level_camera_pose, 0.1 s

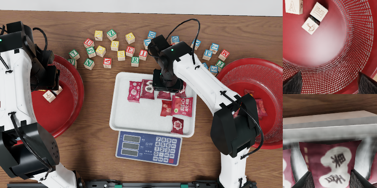R 117 817 326, 0 100 -1, 99 -1 -11, 37. L -276 728 292, 0 100 0, 100 0 1, 62. Camera 913, 4 94 35, 100 -4 0
R529704331500600499599499489037 L431682323500600500600500501062

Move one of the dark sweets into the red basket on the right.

R530705331501600498599499489031
